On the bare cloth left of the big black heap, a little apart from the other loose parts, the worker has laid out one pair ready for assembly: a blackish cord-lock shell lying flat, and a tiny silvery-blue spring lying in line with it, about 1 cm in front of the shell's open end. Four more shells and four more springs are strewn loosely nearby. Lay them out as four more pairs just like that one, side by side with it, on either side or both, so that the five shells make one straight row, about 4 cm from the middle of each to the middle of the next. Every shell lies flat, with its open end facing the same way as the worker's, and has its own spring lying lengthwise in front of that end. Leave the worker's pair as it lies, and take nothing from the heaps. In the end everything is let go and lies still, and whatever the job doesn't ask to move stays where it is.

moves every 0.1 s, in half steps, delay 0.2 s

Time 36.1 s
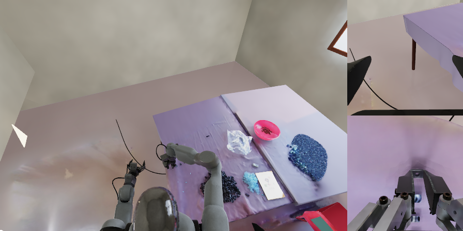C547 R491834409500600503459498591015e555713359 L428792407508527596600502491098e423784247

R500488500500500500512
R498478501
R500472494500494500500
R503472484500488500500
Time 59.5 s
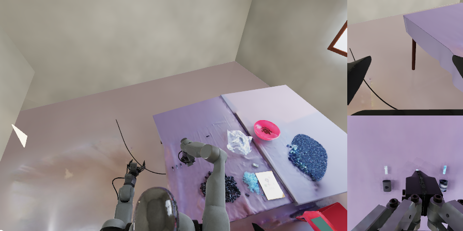C547 R522832412497600500408497460002e556692360 L428792407508527596600502491098e423784247

R497506503e482498502
R499500504
R500496506
R497498505
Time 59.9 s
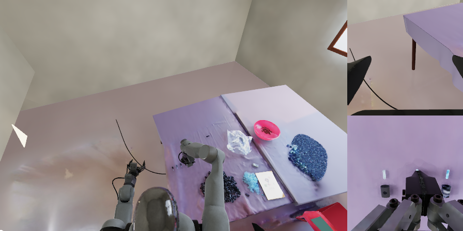C547 R522835412498600499408498460002e554693360 L428792407508527596600502491098e423784247

R499498504
R499498504
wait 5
R498498501500500500514
R498496501500500500513
R500488500500500500509
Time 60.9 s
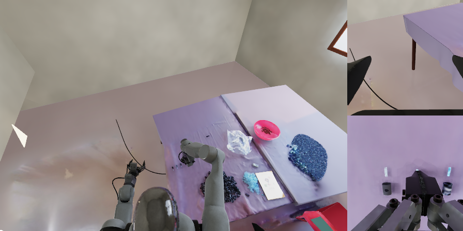C547 R522835412498600500408498460003e554693360 L428792407508527596600502491098e423784247

R499480498
R500466500
R501456502
R493444517500500500540e463448497
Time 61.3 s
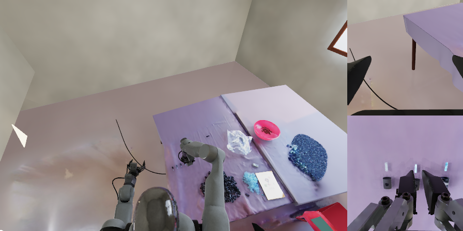C547 R521831413498600500408498460013e553690360 L428792407508527596600502491098e423784247

R490438527500500500540
R492440540501498497535
R497446547501500496516e403462492
R506464538502500493506
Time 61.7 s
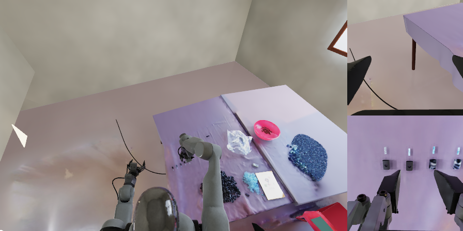C547 R518820416496600499408496460048e546681359 L428792407508527596600502491098e423784247

R508478525
R504492507
hold
hold
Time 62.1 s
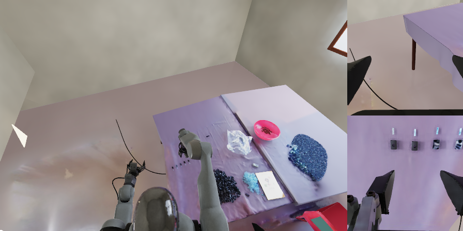C547 R517814422497600502409498460058e535676358 L428792407508527596600502491098e423784247

hold
hold
hold
hold
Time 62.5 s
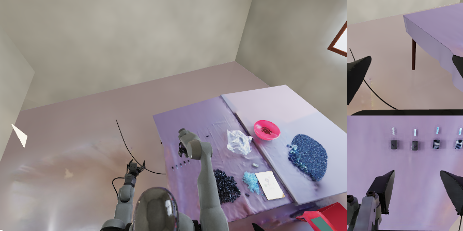C547 R517814422497600502409498460058e535676358 L428792407508527596600502491098e423784247

hold
hold
hold
hold
